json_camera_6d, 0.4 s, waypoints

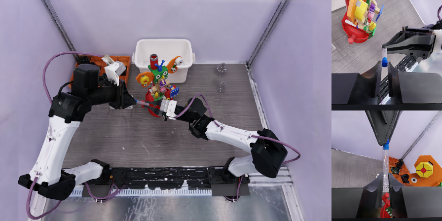R -77 -25 766, -97 -25 -6, 26 -97 -1, 10. L -129 -40 715, 69 -19 70, 71 33 -62, 11. Camera 968, 0 -49 -87
{"right": {"position": [-0.077, -0.025, 0.766], "rotation": [0.058, 0.030, -0.998, 0.255, -0.967, -0.015], "gripper": 0.010}, "left": {"position": [-0.129, -0.040, 0.715], "rotation": [0.112, -0.925, -0.362, 0.713, 0.329, -0.620], "gripper": 0.011}}

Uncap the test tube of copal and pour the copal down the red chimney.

{"right": {"position": [-0.076, -0.027, 0.765], "rotation": [0.056, 0.046, -0.997, 0.269, -0.963, -0.029], "gripper": 0.000}, "left": {"position": [-0.127, -0.041, 0.715], "rotation": [0.115, -0.925, -0.362, 0.706, 0.332, -0.625], "gripper": 0.000}}
